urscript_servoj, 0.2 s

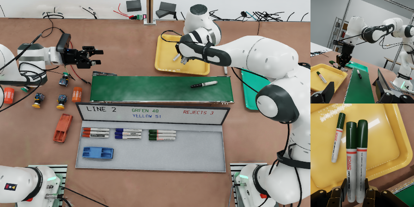R joints 22 38 7 -86 -7 123 61, 631 -201 121, 1 -3 -100, -50 -87 2, 33. L joints -9 25 7 -120 -94 89 125, 547 229 258, 0 -100 0, -94 0 34, 76. Camera 7 3 1092, 34 -3 -94, -1 -100 3
servoj([0.3783, 0.6644, 0.1181, -1.4950, -0.1225, 2.1477, 1.0685]) # right
rq_move(159) # right
servoj([-0.1507, 0.4428, 0.1198, -2.0880, -1.6320, 1.5536, 2.1894]) # left
rq_move(38) # left

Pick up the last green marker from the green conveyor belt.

servoj([0.3662, 0.8254, 0.0894, -1.3292, -0.0773, 2.1514, 1.1880]) # right
rq_move(255) # right
rq_move(37) # left
